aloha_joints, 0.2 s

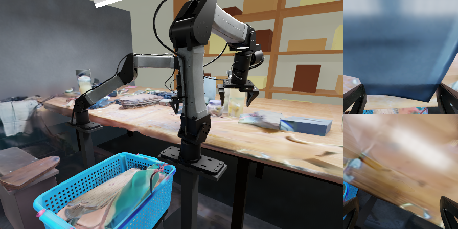R joints -16 83 69 -67 -11 -45, 275 -355 156, 21 13 -97, 50 -87 -1, 98. L joints -55 150 148 -85 -2 -53, 297 -103 70, 6 -2 -100, -4 -100 2, 86. Camera -457 -561 316, 78 55 -28, 58 -82 -1
[-0.959, 2.620, 2.588, -1.487, -0.036, -0.922, 0.88, -0.273, 1.440, 1.207, -1.174, -0.184, -0.777, 0.99]

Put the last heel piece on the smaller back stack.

[-0.947, 2.593, 2.634, -1.539, -0.033, -0.912, 0.46, -0.273, 1.440, 1.207, -1.174, -0.184, -0.777, 1.00]
